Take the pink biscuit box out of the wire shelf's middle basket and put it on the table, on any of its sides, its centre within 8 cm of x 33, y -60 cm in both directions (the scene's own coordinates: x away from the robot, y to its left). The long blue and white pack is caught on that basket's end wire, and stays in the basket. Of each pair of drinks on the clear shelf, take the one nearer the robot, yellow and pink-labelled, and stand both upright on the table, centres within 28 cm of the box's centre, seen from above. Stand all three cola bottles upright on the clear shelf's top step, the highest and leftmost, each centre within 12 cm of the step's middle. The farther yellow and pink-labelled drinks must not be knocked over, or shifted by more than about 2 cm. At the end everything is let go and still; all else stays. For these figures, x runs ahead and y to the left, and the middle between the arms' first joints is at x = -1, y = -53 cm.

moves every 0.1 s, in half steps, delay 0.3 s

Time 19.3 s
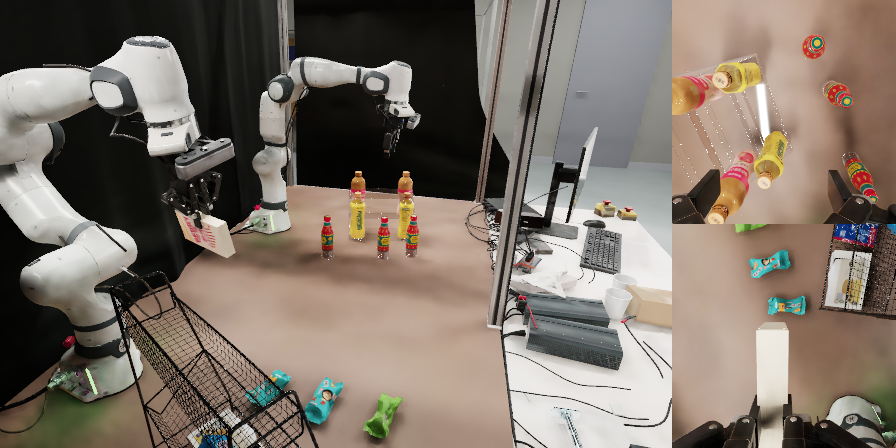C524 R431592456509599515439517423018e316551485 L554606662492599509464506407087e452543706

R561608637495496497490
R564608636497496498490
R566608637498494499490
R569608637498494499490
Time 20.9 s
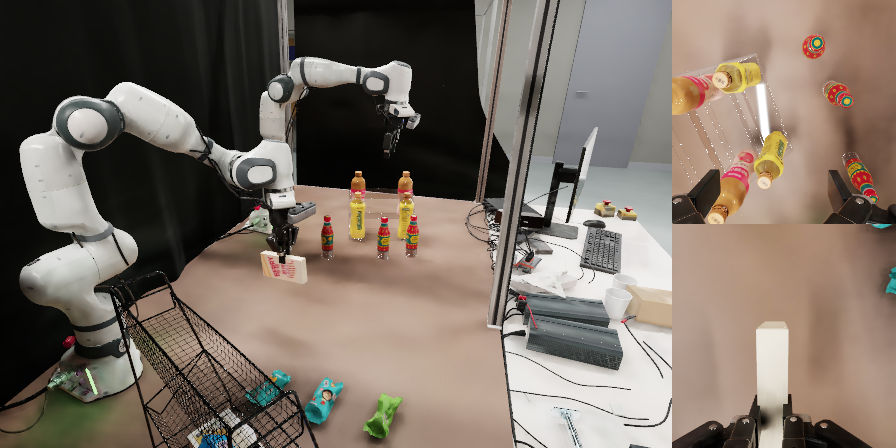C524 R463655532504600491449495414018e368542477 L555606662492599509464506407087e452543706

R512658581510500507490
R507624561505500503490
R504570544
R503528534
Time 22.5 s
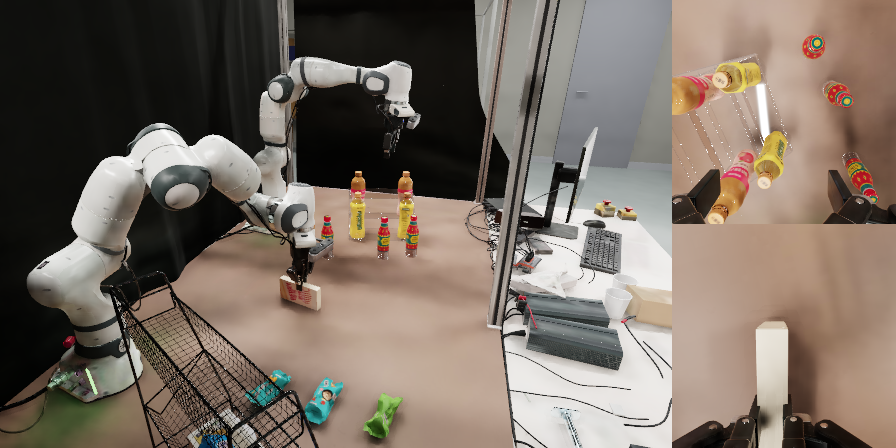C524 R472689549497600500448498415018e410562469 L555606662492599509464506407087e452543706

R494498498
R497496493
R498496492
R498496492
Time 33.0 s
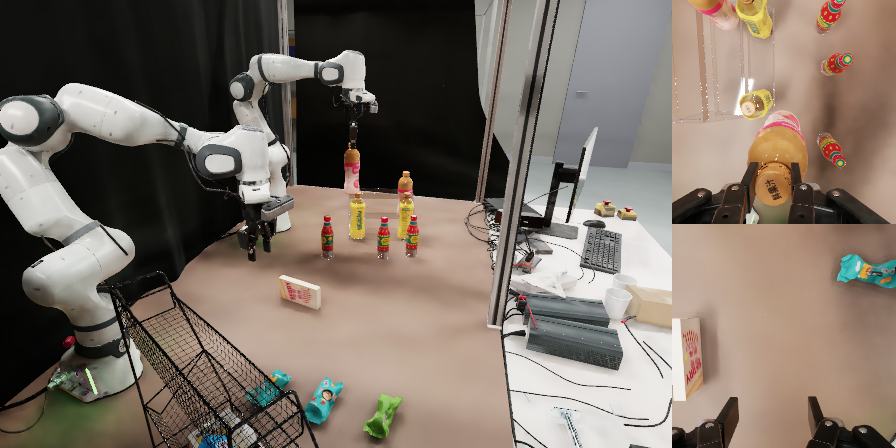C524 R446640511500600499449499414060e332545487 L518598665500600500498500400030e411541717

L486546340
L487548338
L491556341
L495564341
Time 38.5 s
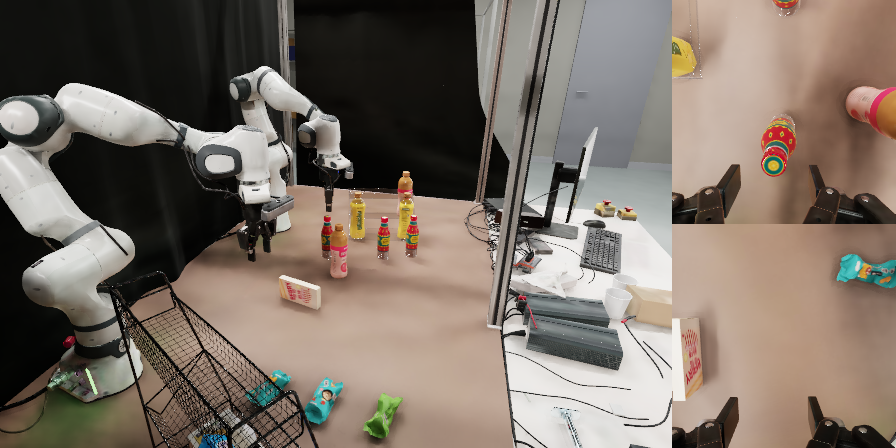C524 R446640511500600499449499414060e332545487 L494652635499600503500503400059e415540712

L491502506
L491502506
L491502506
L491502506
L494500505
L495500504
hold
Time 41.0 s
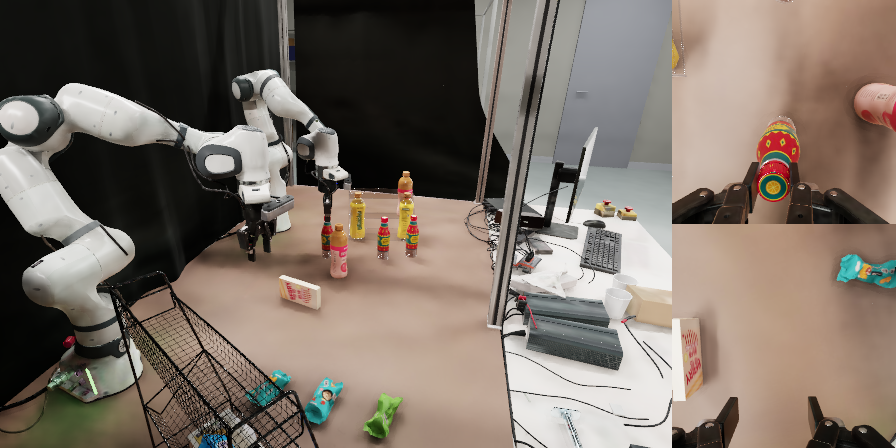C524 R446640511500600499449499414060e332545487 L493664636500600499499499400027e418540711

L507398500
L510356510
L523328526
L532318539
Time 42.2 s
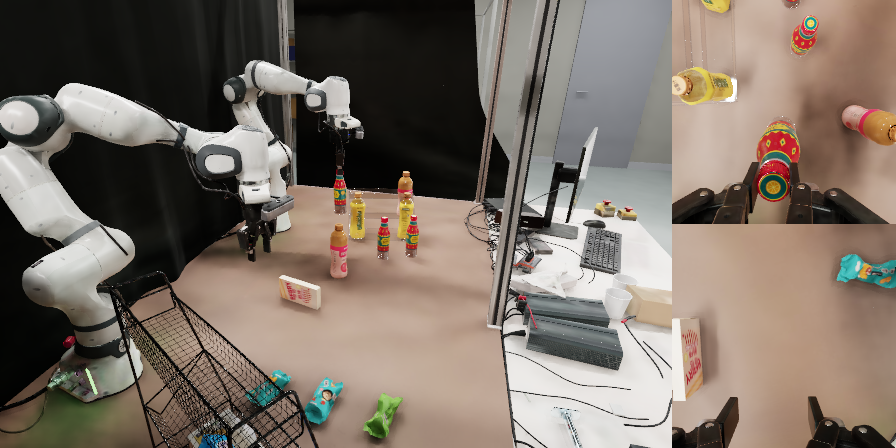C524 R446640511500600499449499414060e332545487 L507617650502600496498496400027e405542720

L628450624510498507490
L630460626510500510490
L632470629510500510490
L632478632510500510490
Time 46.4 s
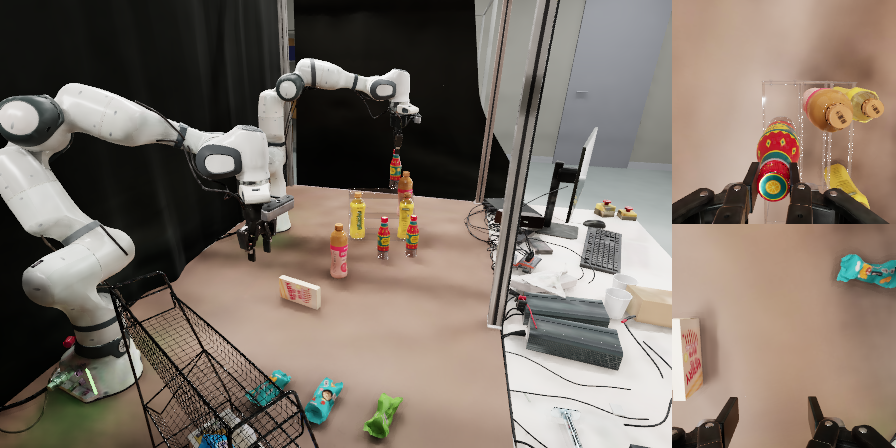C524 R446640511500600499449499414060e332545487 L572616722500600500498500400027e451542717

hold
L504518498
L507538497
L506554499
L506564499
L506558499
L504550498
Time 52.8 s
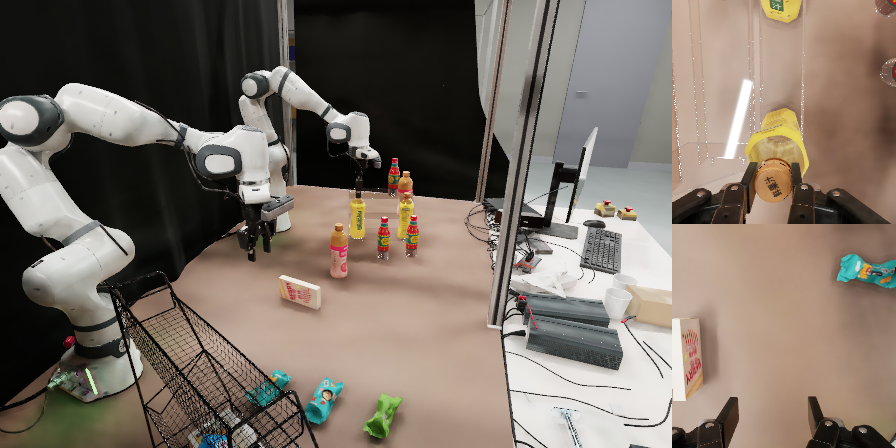C524 R446640511500600499449499414060e332545487 L526656685500600500499500400030e420539717

L496390495
L496402495
L497424498
L498452499
L497470501
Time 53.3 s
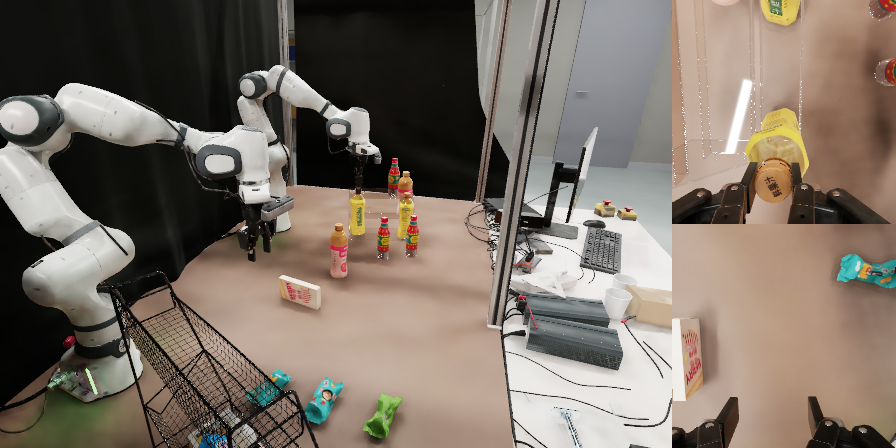C524 R446640511500600499449499414060e332545487 L526650685500600500499500400030e418540717

L498476499
L500476500
L500476500
L500476500
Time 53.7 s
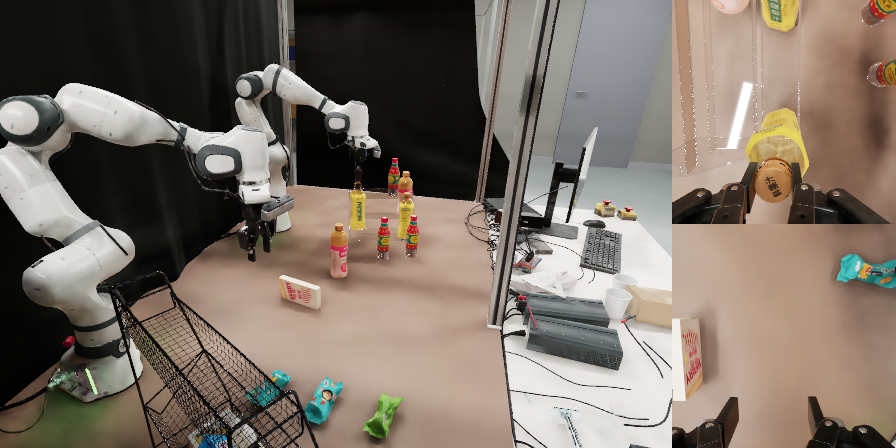C524 R446640511500600499449499414060e332545487 L525645685502600499499499400030e414540718

L495452489
L489426480
L466416440
L440416403
L414442371
L402468353
L399490350
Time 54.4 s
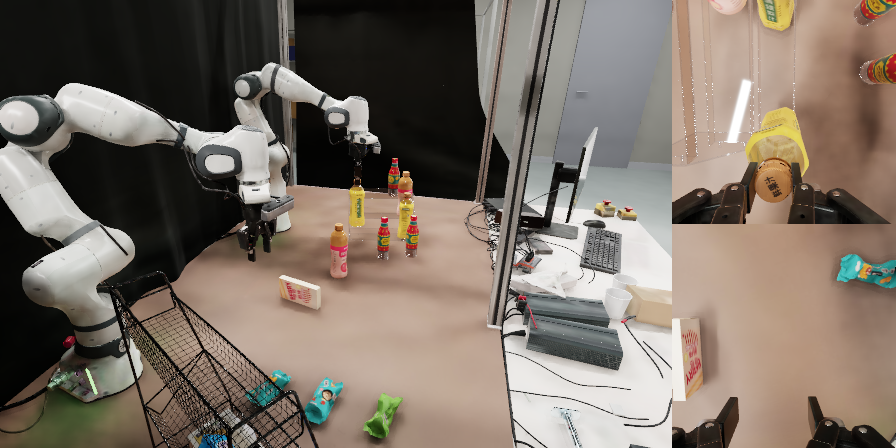C524 R446640511500600499449499414060e332545487 L523639681500600499499499400030e412540719

L401504354
L403512358
L408516359
L413522355
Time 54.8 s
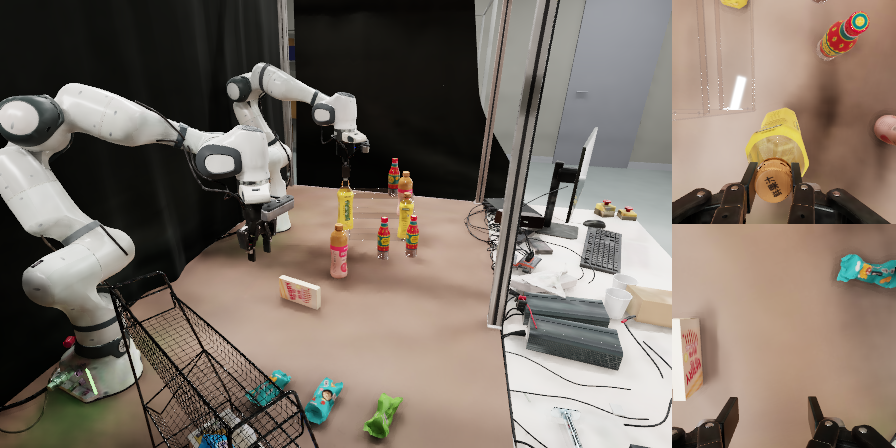C524 R446640511500600499449499414060e332545487 L509635658500600499498499400030e407542719

L420524348
L426530343
L428536339
L446544363
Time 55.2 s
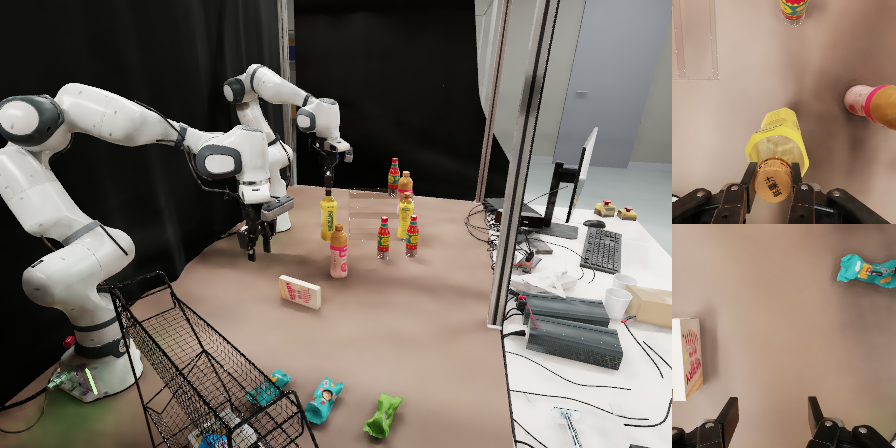C524 R446640511500600499449499414060e332545487 L492638637500600500499500400030e407542717

L462550389
L488544429
L507534458
L517524475
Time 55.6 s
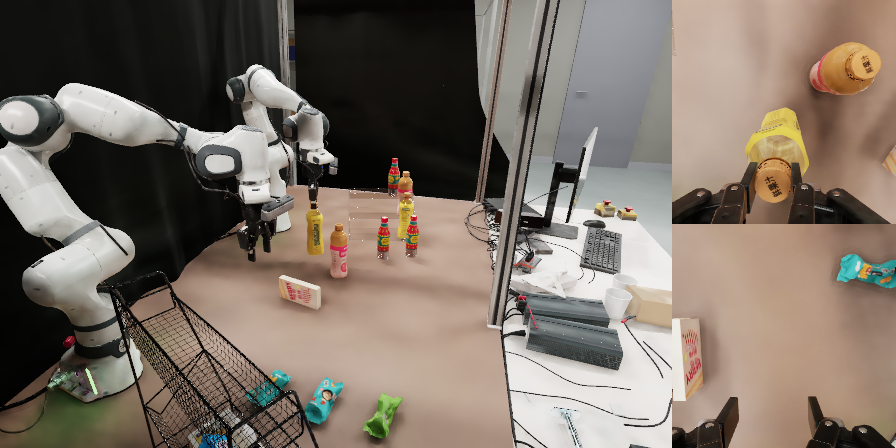C524 R446640511500600499449499414060e332545487 L479645618501600501499501400030e413540712

L520518482
L519516484
L517518485
L515522489
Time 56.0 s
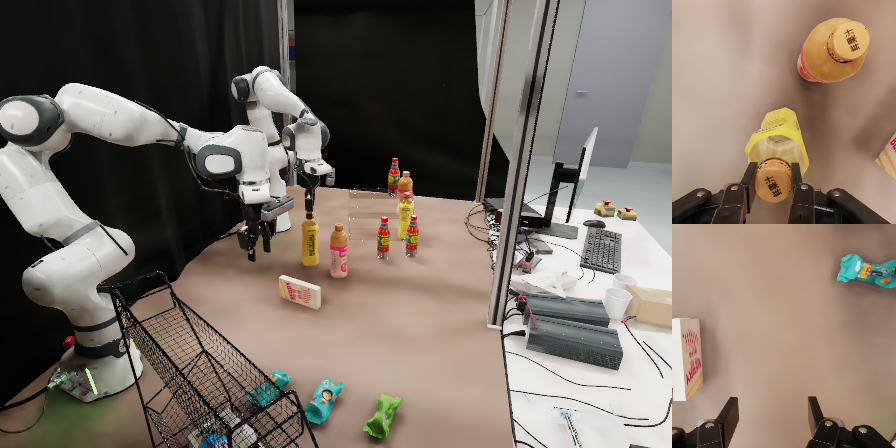C524 R446640511500600499449499414060e332545487 L476652613498600500499500400030e419540708

L514524490
L514518490
L514510490
L514502490499502494540
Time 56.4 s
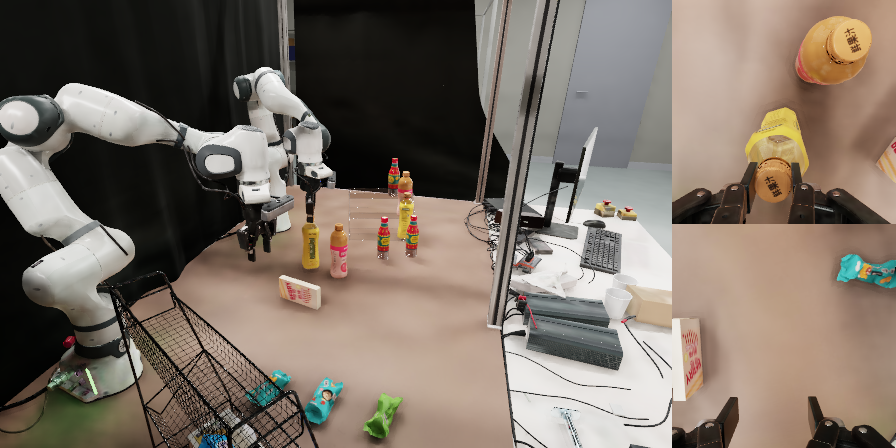C524 R446640511500600499449499414060e332545487 L477655612498600500500500400030e422540706

L516498491499502494540
L516498491499502494540
L513500495501502496536
L512500496501502496527
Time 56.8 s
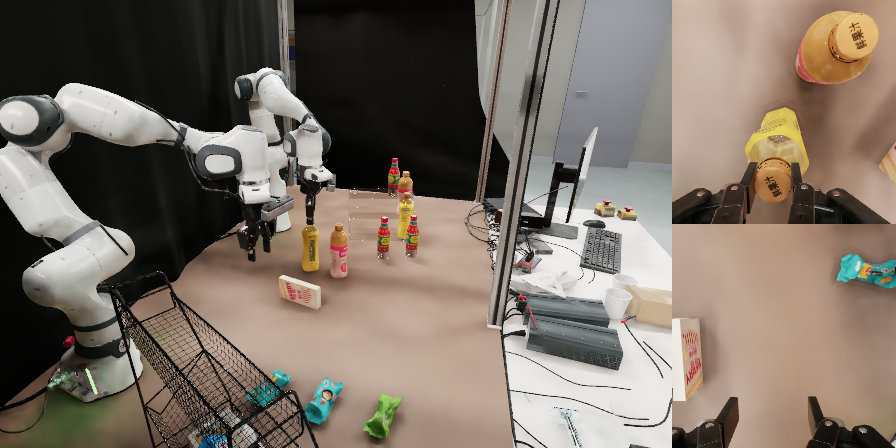C524 R446640511500600499449499414060e332545487 L477657612498600500500500400035e423540706

L511502498501502496517
L511502498501502496508
L511502498
L511502498
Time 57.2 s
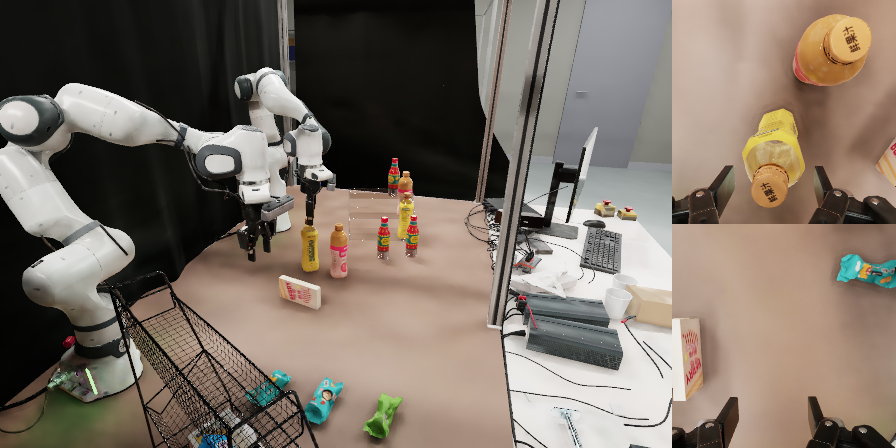C524 R446640511500600499449499414060e332545487 L477656611498600499500499400072e423540706

L511502498
L510502500
L506502499
L504502498
hold
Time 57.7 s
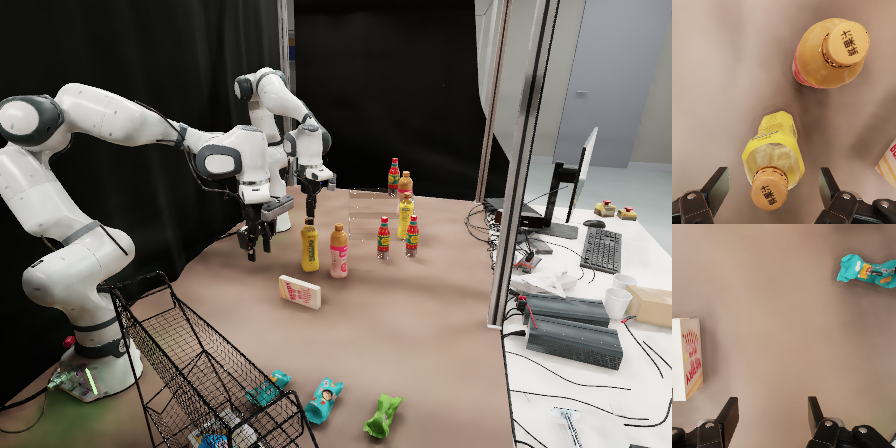C524 R446640511500600499449499414060e332545487 L478656611499600499499499400076e423540706

hold
L517480504
L532458507
L578450524
L616448543
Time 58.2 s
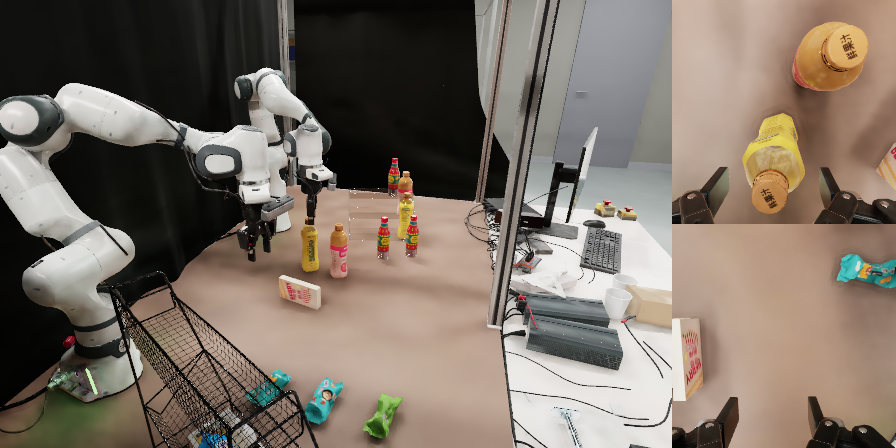C524 R446640511500600499449499414060e332545487 L478656611500600499499499400076e423540705

L646462559505502503484
L660478564505502506484
L661498559504504508487
L661514552505506511500
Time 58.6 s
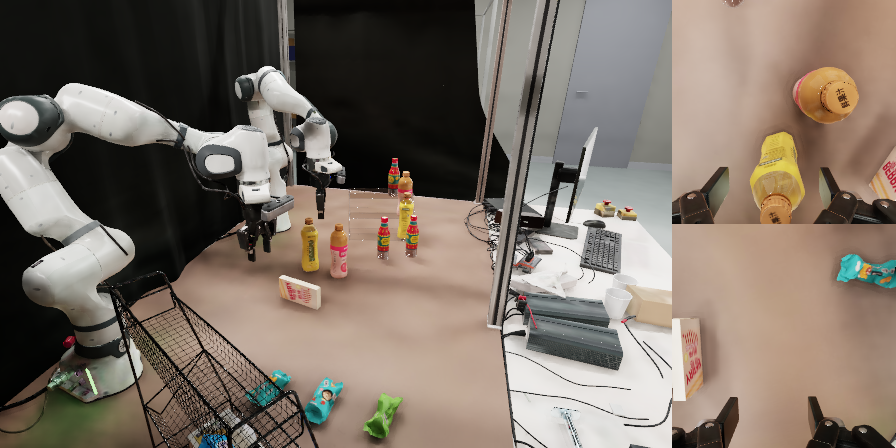C524 R446640511500600499449499414060e332545487 L490650613503600498500498400074e424540706

L659524548505506511500
L661528545504506512500
L658530543502504511500
L656530542502504511500
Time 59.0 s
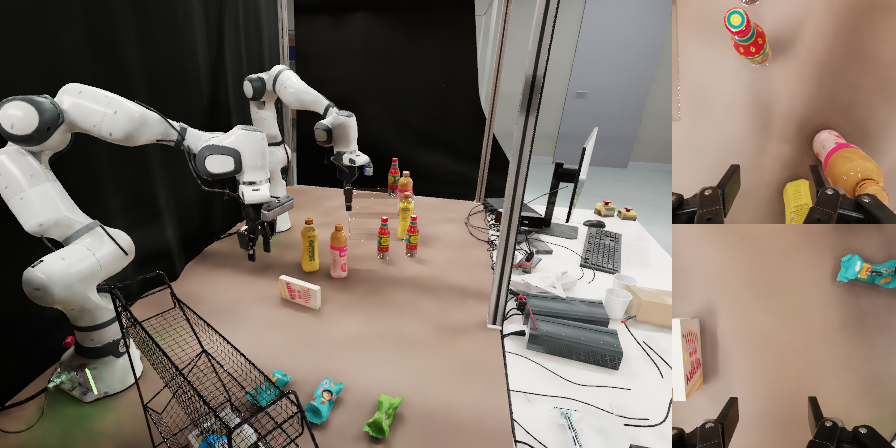C524 R446640511500600499449499414060e332545487 L516647623505600499501499400060e433540705

L627526534503504509500
L600524525503506509500
L555518511503506509500
L525514503503506509500
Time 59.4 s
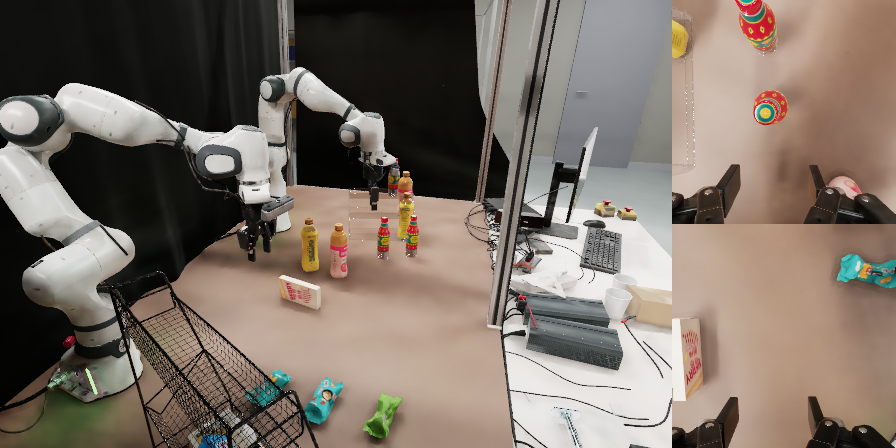C524 R446640511500600499449499414060e332545487 L541649631504600499501499400060e448542703

L504510501504506508500
L496508502504506508500
L492508504504506508500
L492510504504504508500
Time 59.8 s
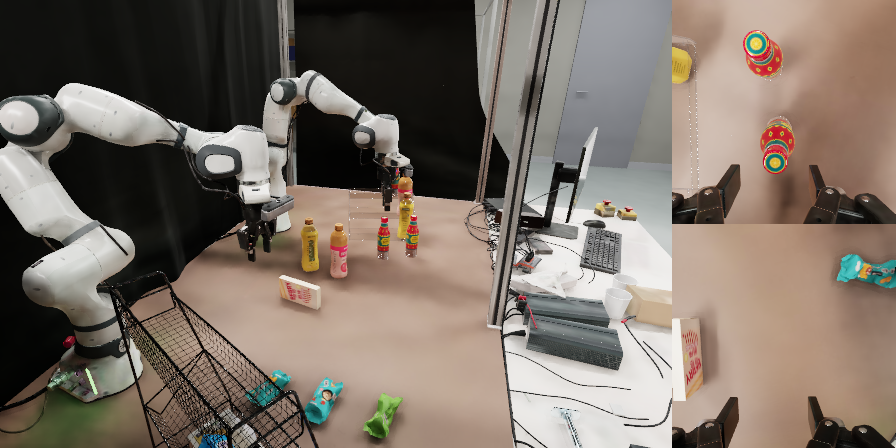C524 R446640511500600499449499414060e332545487 L551651633503600498501498400060e457545702

L492510504504504508500
L492510504504504508500
L492510504504504508500
L492512504504504508500
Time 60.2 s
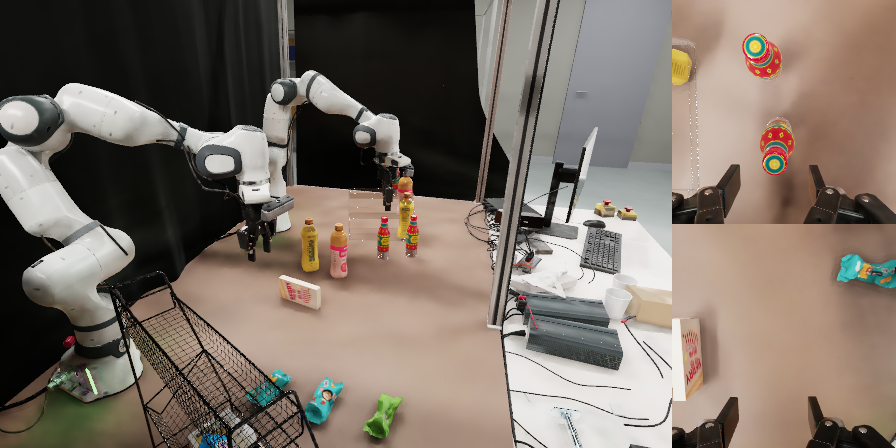C524 R446640511500600499449499414060e332545487 L551651633503600498501498400060e457545702

L492512504504504508500
L493510503504504505500
L499508502
L501504503
L501504503
L499502504
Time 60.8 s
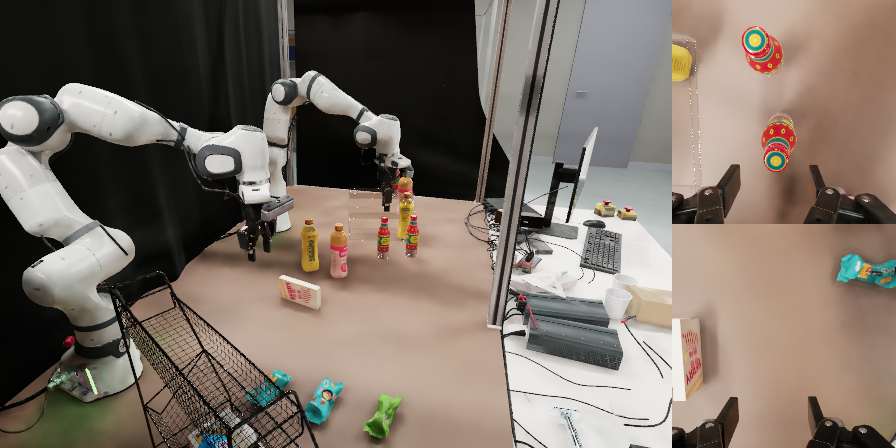C524 R446640511500600499449499414060e332545487 L550652633501600500500500400060e458546701

L499504504
L499504504
L499502504
L499502504
L499502504
L499504504
L499504504
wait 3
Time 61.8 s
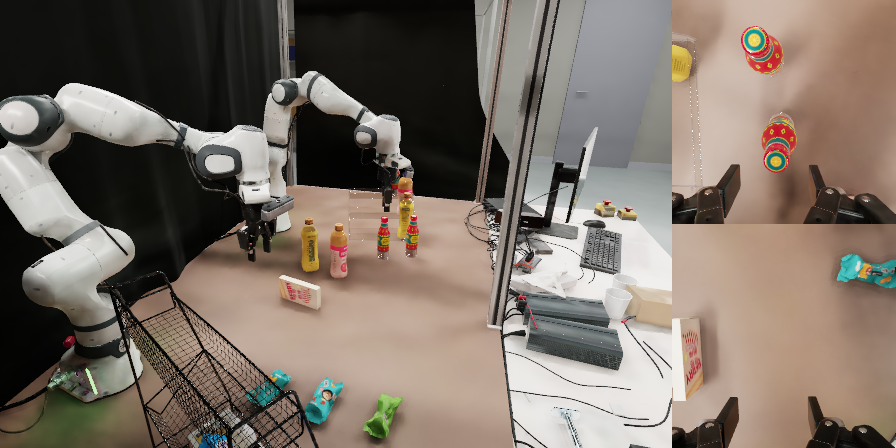C524 R446640511500600499449499414060e332545487 L550652633500600500500500400060e458546701

hold
hold
hold
hold
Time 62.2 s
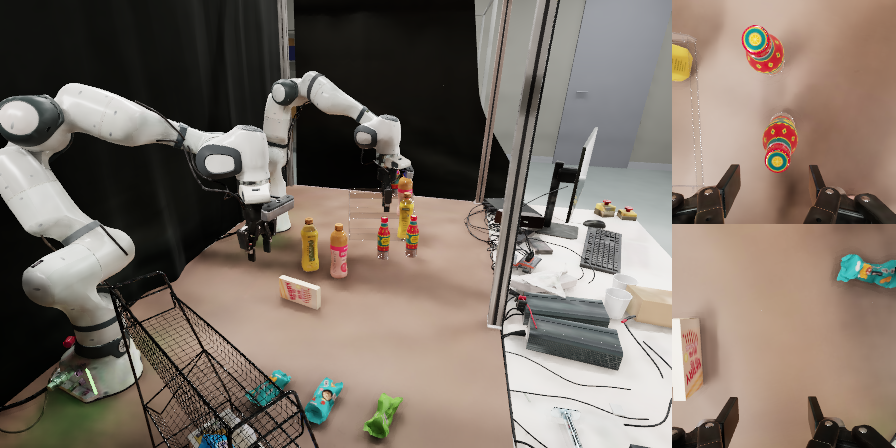C524 R446640511500600499449499414060e332545487 L550652633500600500499500400060e458546701

L500526500
L498552499
L498574499
L499586497
L501566496497498498460
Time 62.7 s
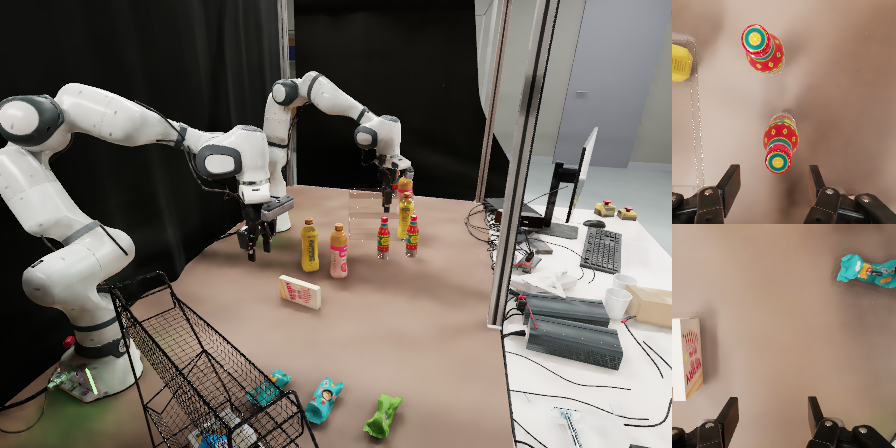C524 R446640511500600499449499414060e332545487 L550653634499600501499501400060e459546701

L501540496496496495460
L502516497496496495460
L501502498497496493460
L501498498497496493464
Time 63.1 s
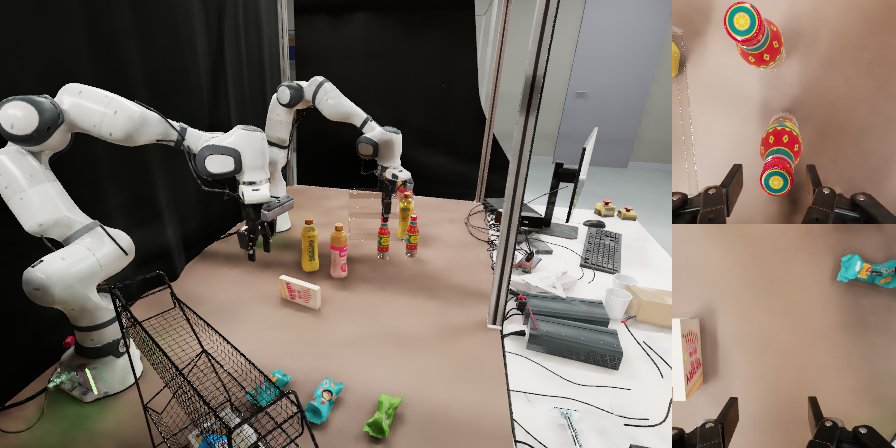C524 R446640511500600499449499414060e332545487 L550664634497600502497502400051e464549700

L501498498497496493473
L502472508497496493473
L502444518497496493473
L504406554497496493490
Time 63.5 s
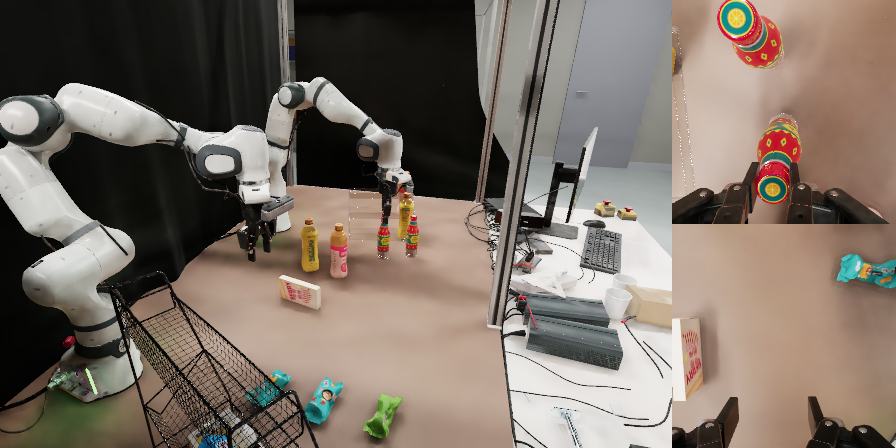C524 R446640511500600499449499414060e332545487 L550665634497600502497502400027e464549700

L500378588496496495490
L497364621
L492366642
L487378653
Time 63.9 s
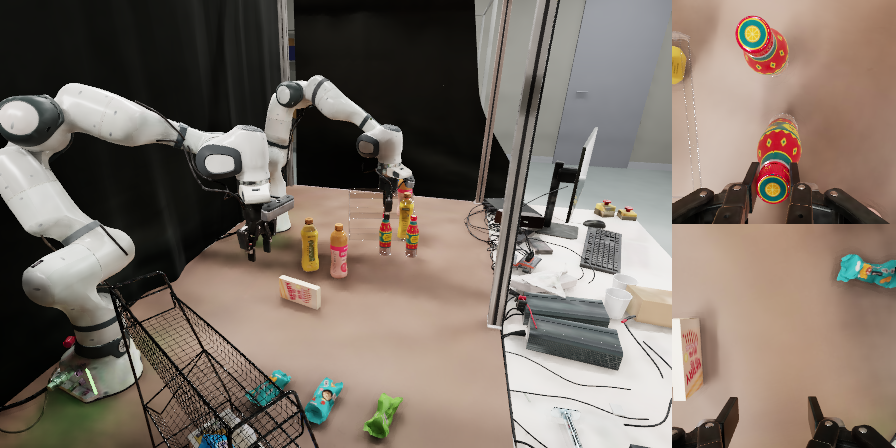C524 R446640511500600499449499414060e332545487 L552659637499600502498502400027e461547701

L480392656
L478404655
L480412653
L481418652
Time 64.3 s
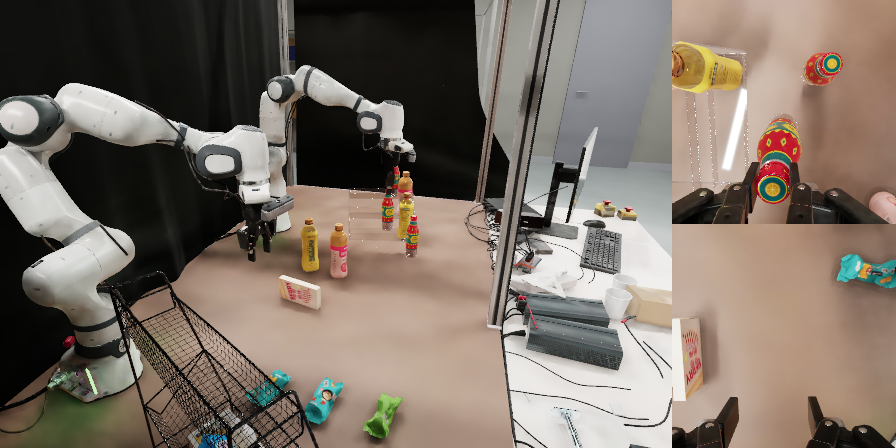C524 R446640511500600499449499414060e332545487 L555639657500600502498502400027e450542707

L483422651
L485430652
L488434652
L491450651
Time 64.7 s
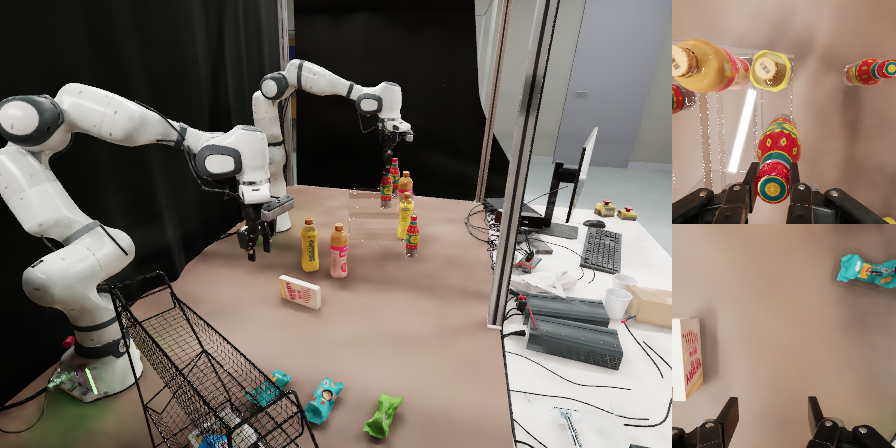C524 R446640511500600499449499414060e332545487 L556625682500600502499502400027e441540711

L495464649
L497490621
L496508594
L496512548
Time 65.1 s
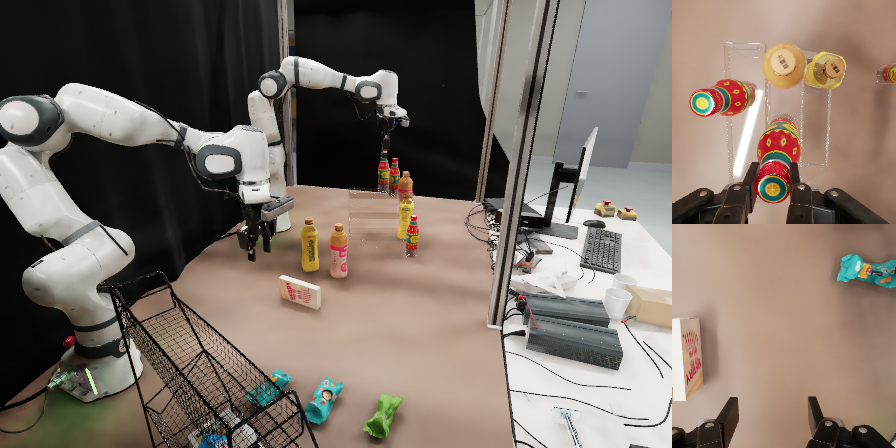C524 R446640511500600499449499414060e332545487 L555615708500600502499502400027e436539715

L496512517
L497510498
L497508493
L497506493
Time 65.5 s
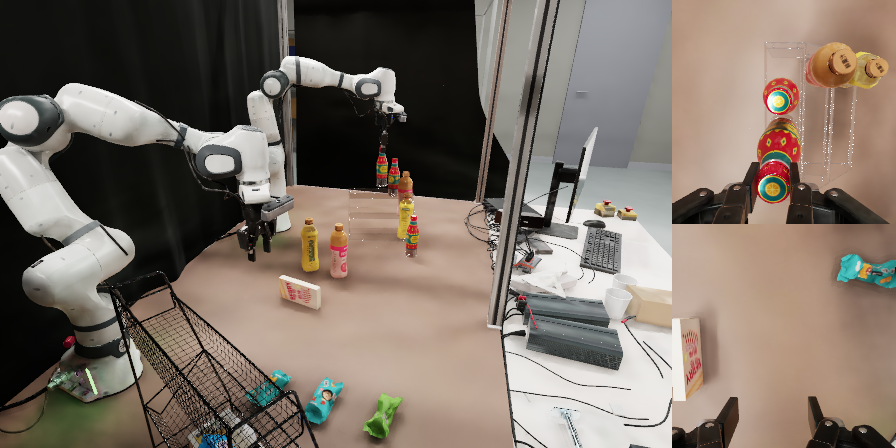C524 R446640511500600499449499414060e332545487 L555614723500600500499500400027e435539717

L497506493
L497506493
L496506495
L498504499
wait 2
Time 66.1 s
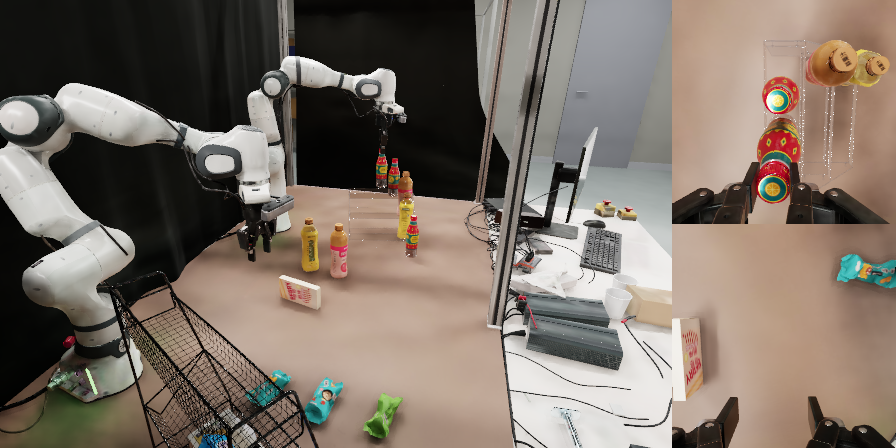C524 R446640511500600499449499414060e332545487 L555615723499600500499500400027e435539717

hold
hold
hold
hold
hold
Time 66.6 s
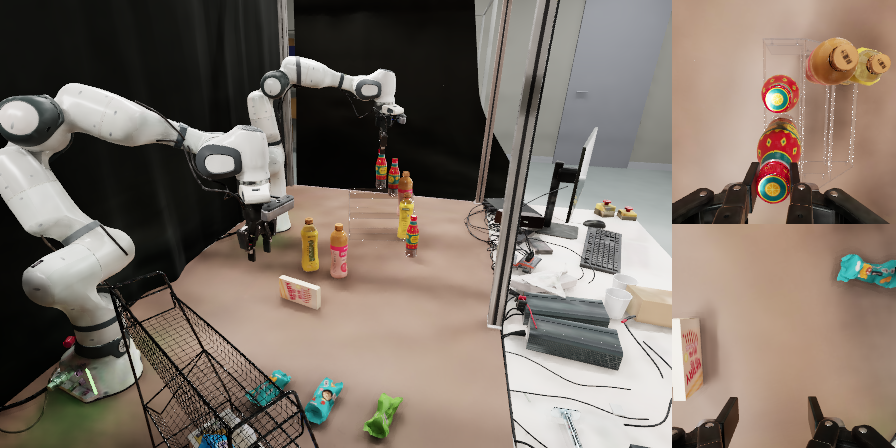C524 R446640511500600499449499414060e332545487 L555616723499600500499500400027e435539716

hold
hold
L497520498
L494540498
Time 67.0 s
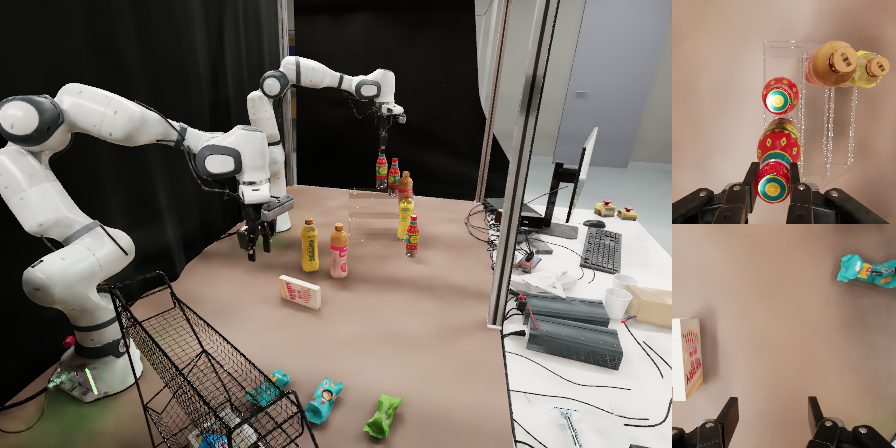C524 R446640511500600499449499414060e332545487 L555616723500600500499500400027e435539716

L496554499
L496560499
L497550501
L500542500
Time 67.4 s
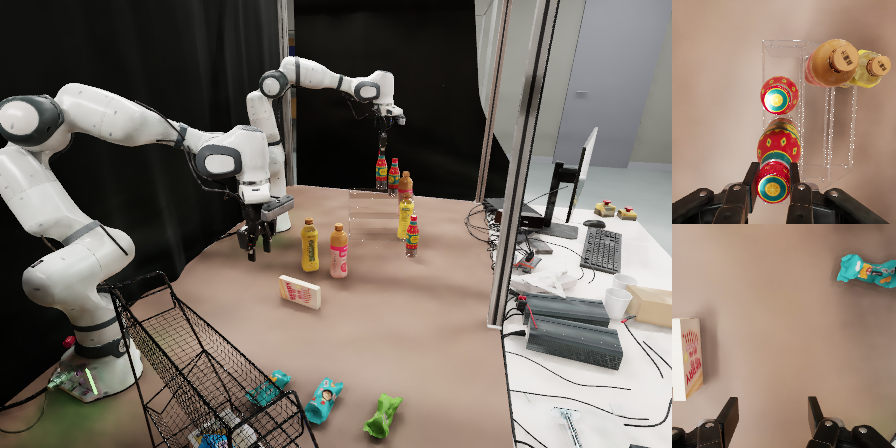C524 R446640511500600499449499414060e332545487 L555618723500600500499500400027e434539716

L502524501
L504512501
L504504501502500501533
L504504501502500501533
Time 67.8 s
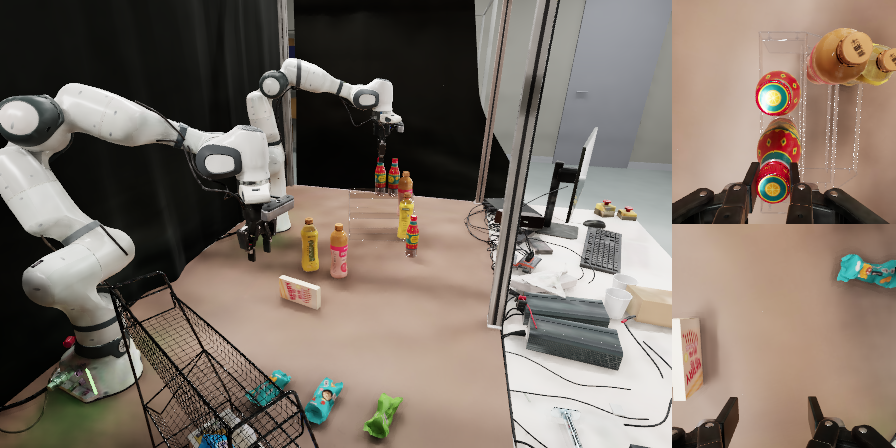C524 R446640511500600499449499414060e332545487 L554626722500600500499500400027e434539716

L504504501502500501532
L504504501502500501523
L505474496502500501513
L507444493
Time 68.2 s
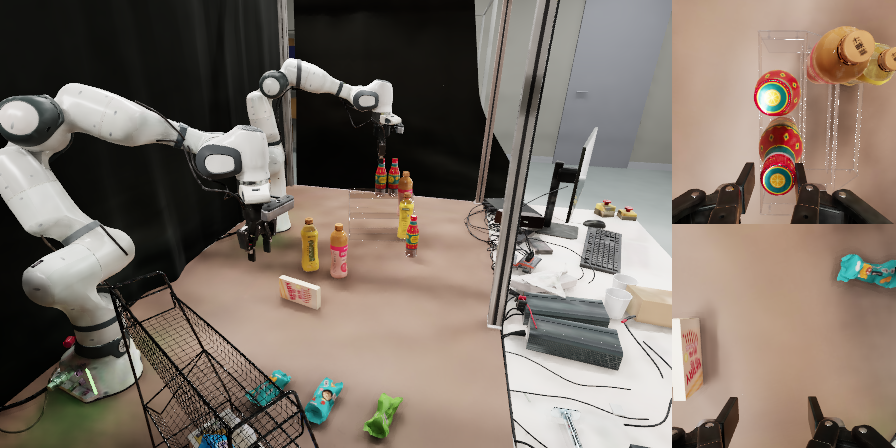C524 R446640511500600499449499414060e332545487 L553627722500600500499500400041e434539716

L515422464
L519410438
L529444394
L540486360500498507500
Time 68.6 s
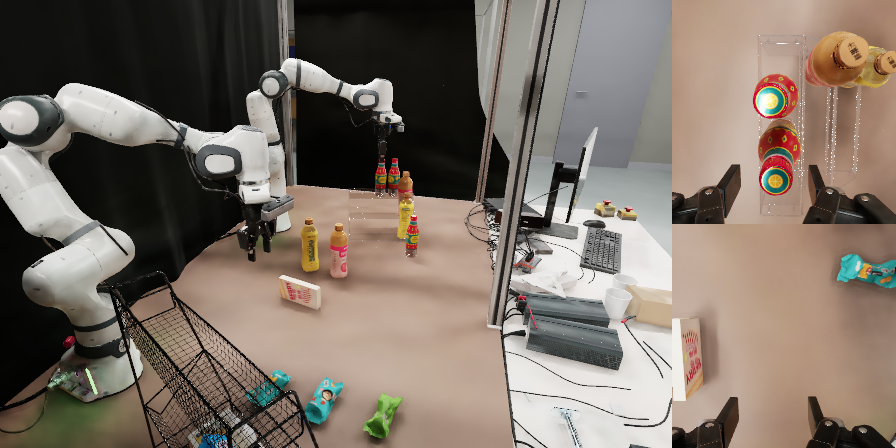C524 R446640511500600499449499414060e332545487 L555624722502600500498500400059e434539716

L548532341499496509500
L554564336500496510500
L565580338499496509500
L571584340500496507500
